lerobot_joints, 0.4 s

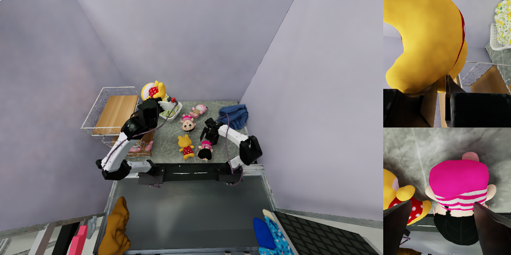R joints 30 85 57 -50 -4 55, 214 -133 94, 14 16 -98, -38 -90 -20, 86. L joints -46 70 101 -46 -48 61, 287 222 507, 99 5 -16, -14 -32 -94, 12. Camera -174 10 971, 52 -2 -86, -2 -100 1
{"right_j1.pos": 30.2, "right_j2.pos": 84.9, "right_j3.pos": 56.9, "right_j4.pos": -50.1, "right_j5.pos": -3.7, "right_j6.pos": 54.5, "right_grip.pos": 100, "left_j1.pos": -46.4, "left_j2.pos": 69.5, "left_j3.pos": 101.1, "left_j4.pos": -46.2, "left_j5.pos": -48.2, "left_j6.pos": 61.2, "left_grip.pos": 14}

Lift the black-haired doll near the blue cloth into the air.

{"right_j1.pos": 30.7, "right_j2.pos": 86.1, "right_j3.pos": 54.3, "right_j4.pos": -48.6, "right_j5.pos": 0.8, "right_j6.pos": 53.7, "right_grip.pos": 100, "left_j1.pos": -46.4, "left_j2.pos": 68.6, "left_j3.pos": 100.6, "left_j4.pos": -46.2, "left_j5.pos": -48.3, "left_j6.pos": 62.4, "left_grip.pos": 0}
